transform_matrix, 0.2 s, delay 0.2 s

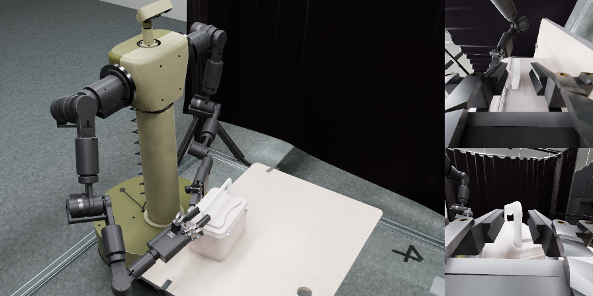R 455 -309 195, 20 96 20, 98 -20 -1, 39. L 345 -213 101, 42 -91 0, 0 1 -100, 37. Camera 1208 -1302 1319, -46 69 -56, 83 56 0
right matrix: -0.034 0.979 0.200 0.455 -0.193 -0.203 0.960 -0.309 0.981 -0.006 0.196 0.195; gripper: 0.039
left matrix: -0.907 0.004 0.422 0.345 -0.422 0.006 -0.907 -0.213 -0.006 -1.000 -0.004 0.101; gripper: 0.037

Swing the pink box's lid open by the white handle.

right matrix: -0.033 0.979 0.201 0.455 -0.193 -0.204 0.960 -0.308 0.981 -0.007 0.196 0.195; gripper: 0.036
left matrix: -0.906 0.001 0.423 0.346 -0.423 0.007 -0.906 -0.213 -0.004 -1.000 -0.006 0.101; gripper: 0.032
